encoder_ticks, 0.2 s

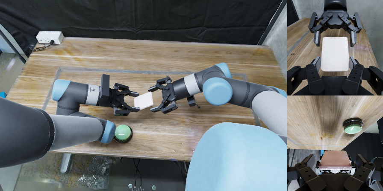R joints -194 -76 114 -96 -36 52, 485 -24 163, -12 86 -50, -99 -14 0, 85. L joints -196 -64 130 -196 -146 43, 476 39 159, 12 -90 -42, -99 -14 0, 59. Camera 104 -12 794, 54 3 -84, 5 -100 0
-154,1183,3346,957,1635,2637,85,-183,1317,3522,-187,387,2539,59

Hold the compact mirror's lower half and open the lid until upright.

-153,1183,3347,958,1635,2637,83,-183,1317,3522,-187,387,2539,47
